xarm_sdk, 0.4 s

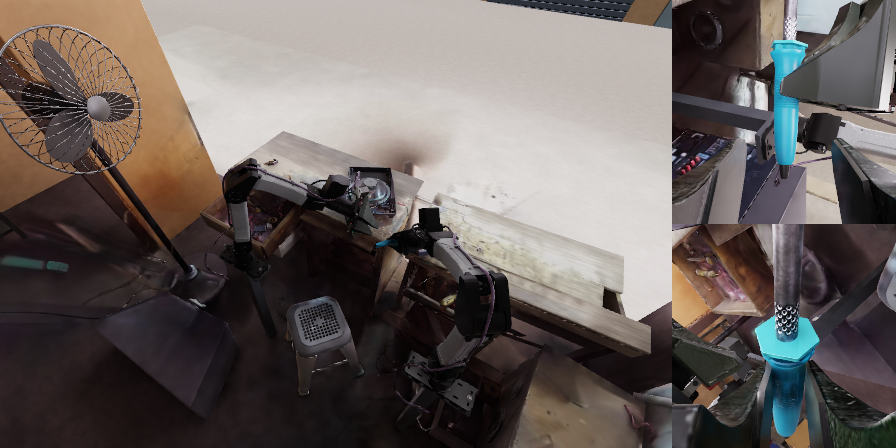R 282 -85 163, 35 61 -71, -45 -56 -70, 18. L 277 -7 190, 32 -88 -36, -2 -38 92, 50. Camera -389 -285 982, 57 37 -74, 54 -84 0
right.set_servo_cartesian([281.9, -84.5, 162.9, -135.4, 4.3, -34.4])
right.set_gripper_position(171)
left.set_servo_cartesian([276.8, -7.3, 190.2, 111.1, -8.0, 17.2])
left.set_gripper_position(484)

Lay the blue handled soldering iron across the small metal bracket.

right.set_servo_cartesian([281.4, -83.9, 164.7, -135.3, 4.3, -34.4])
right.set_gripper_position(0)
left.set_servo_cartesian([271.7, -37.9, 178.5, 110.2, -8.5, 16.8])
left.set_gripper_position(477)
